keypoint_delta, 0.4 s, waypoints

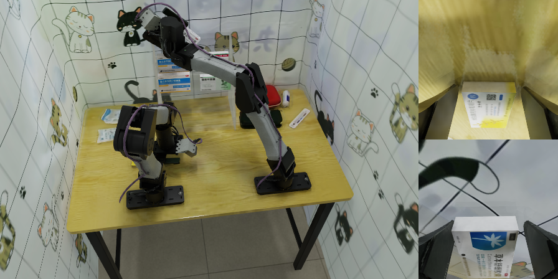R -144 690 1187, -24 -4 97, 68 -72 14, 86. L -179 1053 838, 7 100 -1, -6 0 -100, 78. Camera 1069, 0 74 67, 100 0 0

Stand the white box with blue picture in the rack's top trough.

R492503497502497500497505500 L500500500500500505500500496
